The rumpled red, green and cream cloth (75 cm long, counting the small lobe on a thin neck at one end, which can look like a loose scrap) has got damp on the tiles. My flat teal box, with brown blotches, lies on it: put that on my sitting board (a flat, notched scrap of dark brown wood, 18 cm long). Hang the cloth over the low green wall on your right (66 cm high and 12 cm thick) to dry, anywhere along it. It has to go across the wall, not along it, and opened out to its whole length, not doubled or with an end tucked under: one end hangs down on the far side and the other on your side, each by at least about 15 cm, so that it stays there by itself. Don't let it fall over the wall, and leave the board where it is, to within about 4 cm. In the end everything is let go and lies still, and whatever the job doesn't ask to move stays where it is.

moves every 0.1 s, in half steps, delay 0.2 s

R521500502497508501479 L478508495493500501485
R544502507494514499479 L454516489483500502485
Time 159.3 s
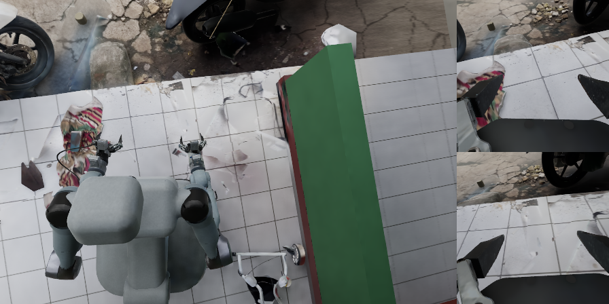C582 R495863288487557581599502515101e524788145 L392861288510557581599501487102e372788142

R560498511492518498484e510506507 L433518489479498505489
R563496513491520500495e517508511 L430516492478498502500e446498521
R557496512494518499500 L437516496480500503500e442498524
R559496513494518499500 L434516497481500506500
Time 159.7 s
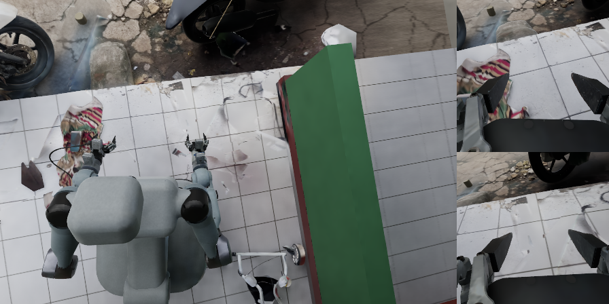C582 R505864289496562578600503502081e524789146 L381866285509569572599499488087e367788144

R561498512491520500500e510514515 L432518491480498503500
R560494514494518499500e522512518 L432518491480498503500
R557494512494516499500 L432520491479498505500e435492533
R562498510491520500500 L430522490478500504500e422484540
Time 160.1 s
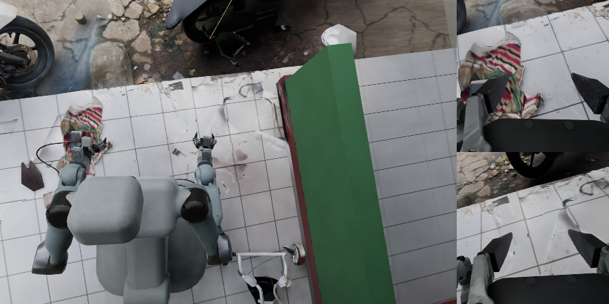C582 R516864291506566575599503490081e525791148 L371869283508578562599500488087e358788149

R559496513492520498500e521518525 L433522489479500505500
R558494515494518499500e536514530 L430520490480498503500
R560496514492516498500 L428524487478500504500e371422576
R560496511492518498500 L430526483477500506500e389424577
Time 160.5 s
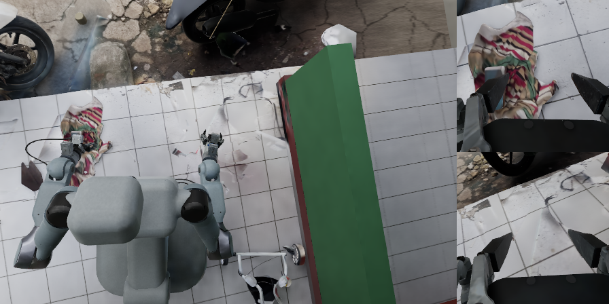C582 R527864292516571569597502476081e526795152 L358873281506586550599499489087e343784157

R561498512492520498500e519520533 L432528482477500506500
R560500511493520501500e531516535 L433528480476500503500
R557498512492516498500 L435522486479500505500e437438575
R535500507496510498500 L454514493488500505500e456450558
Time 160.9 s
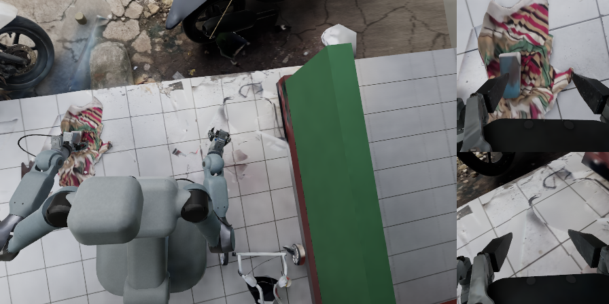C582 R539863294524575562593500464081e529799157 L346878279505593535599499490087e323771171

R513498505e537488511 L467514489489500503500
Re554476508 L469516486487498502500
R501502498 L467510494490498502500e472462549
R496504498 L471508496493500501500e469452554
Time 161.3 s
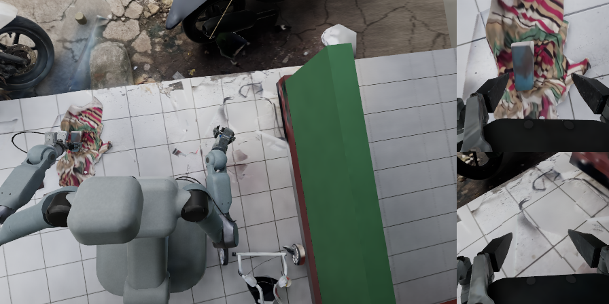C582 R545863296529576559591499458081e534800161 L337881277503597526599500490087e315762182

Re543478509 L472510492492502502500
Re562470515 L481512490492500502500
L481506497495500502500e484466543
R497504496 L483504498496500500500e481454553
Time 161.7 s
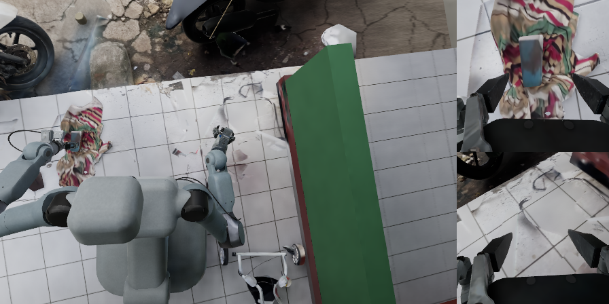C582 R545863296529576559591498458081e540797163 L333883276502598521599500490087e311756190

Re554470517 L479506493494500503500
Re567462522 L485508490495498502500
L492502498e492478528
R499502497 L495500502e493478526
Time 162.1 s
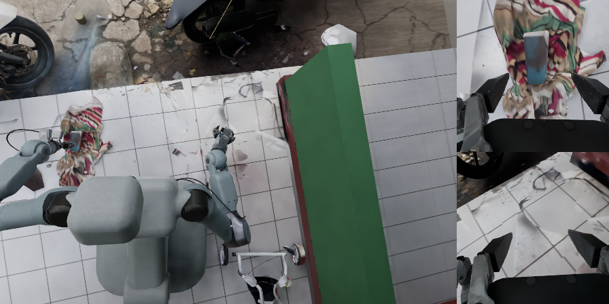C582 R545863296529576559591498458081e546794164 L330884276502598517600500490087e308750197

L496502495
L498504495
hold
hold
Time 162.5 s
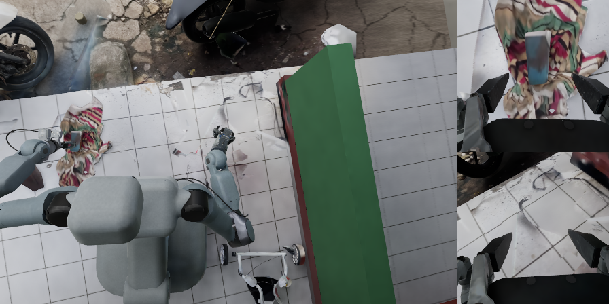C582 R545863296529576558591498458081e549792165 L329884276502599517600500491087e308748199

hold
hold
hold
hold
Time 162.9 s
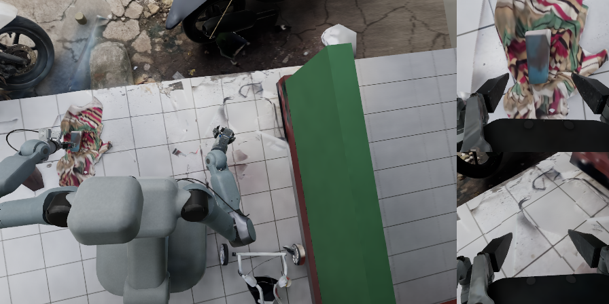C582 R545863296529576558591498458081e550791166 L329884275501599517600500491087e308749199

hold
L500530504500500500494
L500558509498500499494
L500560509e514570496
L501560512e514566503
L497566514
L502562505500496500500
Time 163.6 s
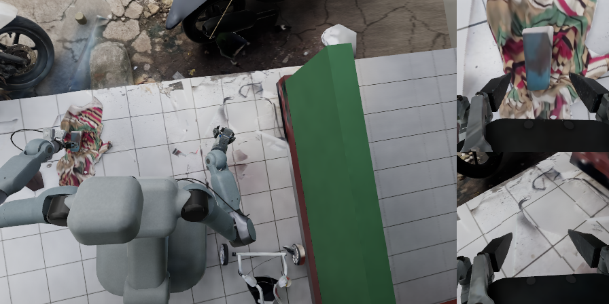C582 R545863296529576558591498458081e551791166 L329895278501599517600500490082e310761199

L499548506
L497540510e506524523
L502534505e500510530
L496524503
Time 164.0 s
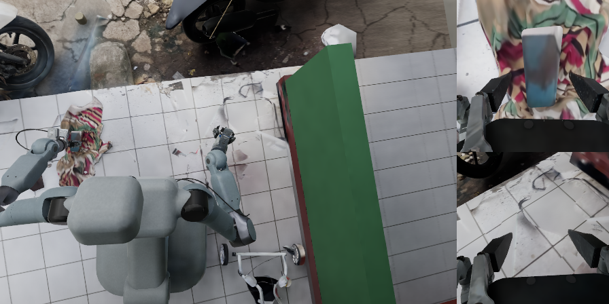C582 R545863296529576558591498458081e551791166 L329905279501599517600500492082e313770199

L495510502499502502460
L500504500498500499460
L503502499498500499460
L503502499500500500460
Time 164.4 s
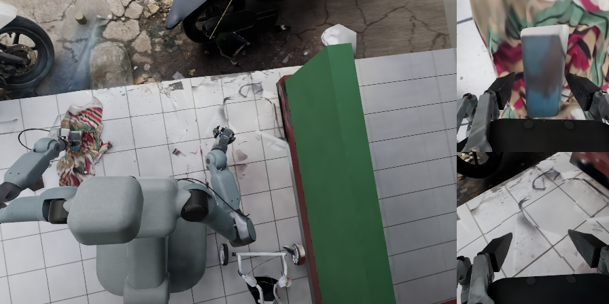C582 R545863296529576558591498458081e551791166 L329909280501599517600501492062e314772202

L503502499500500500460
L503500499500500500460
L503500499500500500460
L503476499
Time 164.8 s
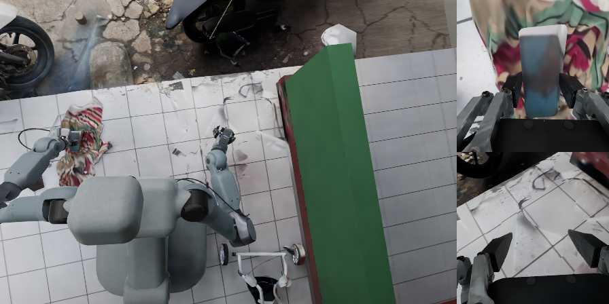C582 R545863296529576558591498458081e551791166 L329909280501599516600500492049e313772203

L503450499
L489414499e466398518
L480394494e461362531
L483430493
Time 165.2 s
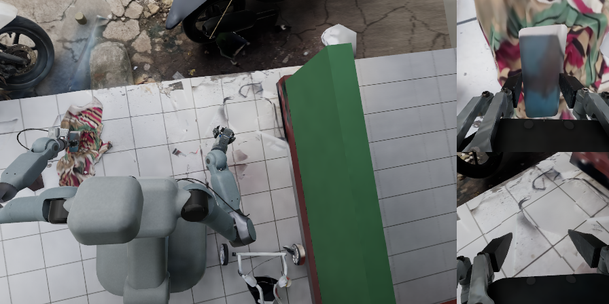C582 R545863296529576558591498458081e551791166 L329903279501599516600500493049e312766203

L501478494
L509500496
hold
hold
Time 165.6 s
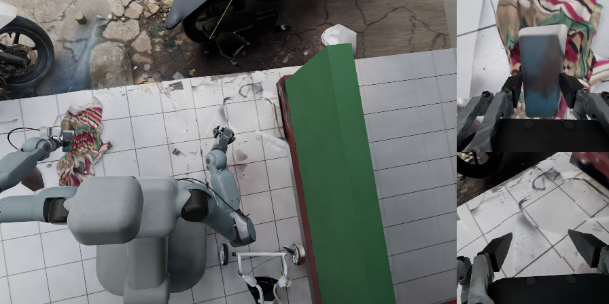C582 R545863296529576558591498458081e551791166 L326892278501599516600501492049e307751206

hold
hold
L478500482500496500490
L456500463500494500490
L436500450499492502490
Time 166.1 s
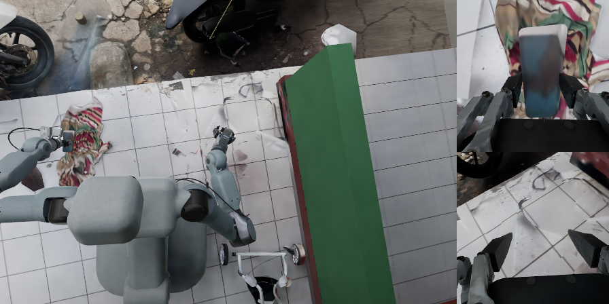C582 R545863296529576558591498458081e551791166 L326891278501599517600500492049e307750207

L435502447497490501490
L434502445497492501490
L453502464
L452502463498494504490
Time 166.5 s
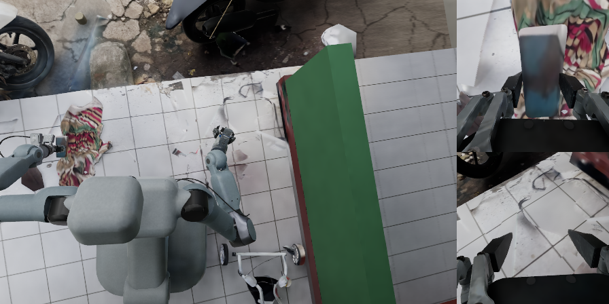C582 R545863296529576558591498458081e551791166 L317891269501599517600499498049e306740210

L448500461500492500490
L432500448499490502490
L452500463498494504490
L454502462498494504490
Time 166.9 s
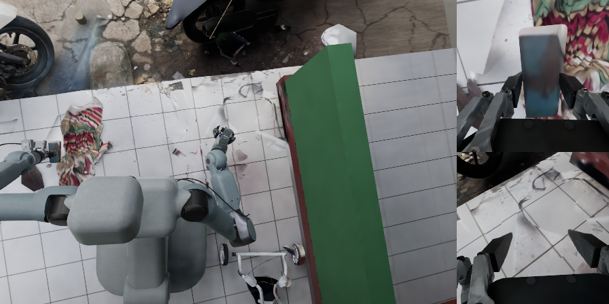C582 R545863296529576558591498458081e551791166 L308892262501598517600499504049e306735213

L448502461500492500490
L431504447499492502490
L448502466498494504490
L451506465498494504490
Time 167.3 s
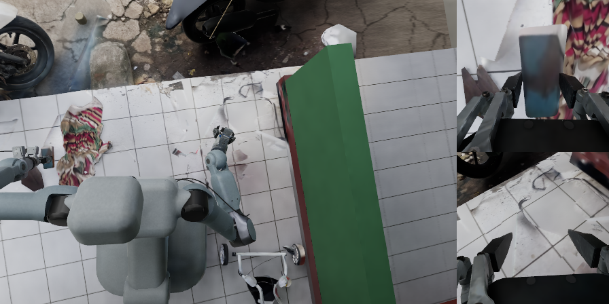C582 R545863296529576558591498458081e551791166 L299892254500598517600498509049e307732214

L447510463500492500490
L435516447499490502490
L453512464499494502490
L456514468499494502490
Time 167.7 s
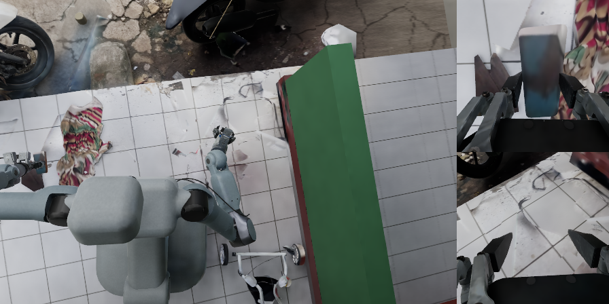C582 R545863296529576558591498458081e551791166 L289894247499599517599499514049e307733214

L449520464500492500490
L438526451499490502490
L453516466499494502490
L459522471501496503490
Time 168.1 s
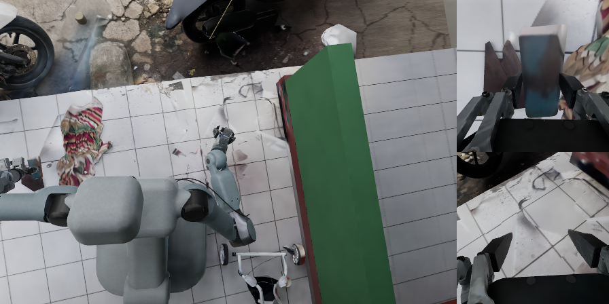C582 R545863296529576558591498458081e551791166 L281897240498599517598498519049e306737211

L459532471501494503490
L458536469499492502490
L459526483
L469512495
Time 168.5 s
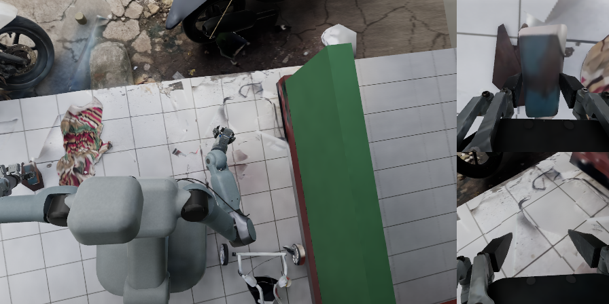C582 R545863296529576558591498458081e551791166 L274903232497599516597499523049e307745207

L484516500
L494522503
L497522505
L493516505
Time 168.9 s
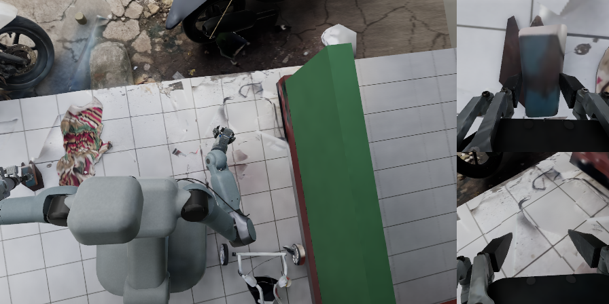C582 R545863296529576558591498458081e551791166 L270908230496599516597500524049e308751203

L492512507
L495512504
L495512504
L495514504
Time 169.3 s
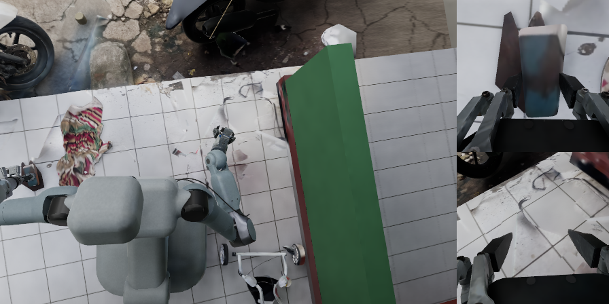C582 R545863296529576558591498458081e551791166 L270911230496599516597500524048e309755201

L495510504
L495502504
L495498504
L496498503
